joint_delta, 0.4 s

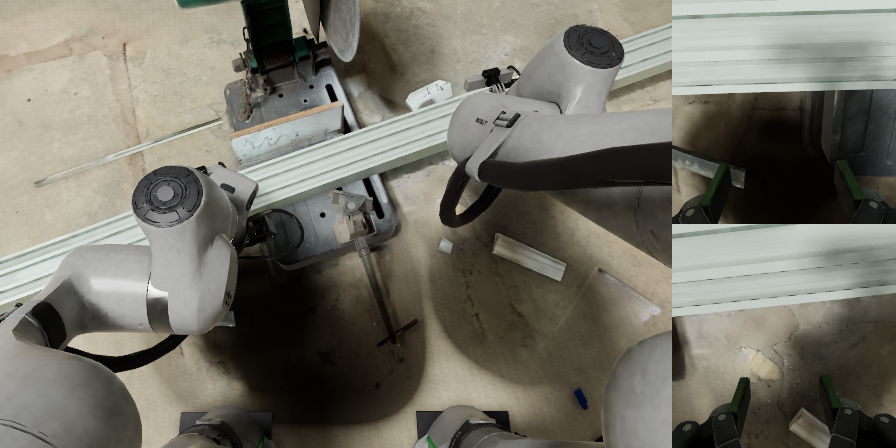R joints 9 6 -15 -138 7 148 -26, 516 -268 126, 8 2 -100, 30 -95 0, 64. L joints 7 -24 -15 -170 -6 152 -23, 343 192 124, 10 4 -99, 38 -92 0, 90. Camera 157 12 828, 32 0 -95, 0 -100 0

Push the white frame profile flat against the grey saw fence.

R497597516597535497472501 L546628480571545546460500
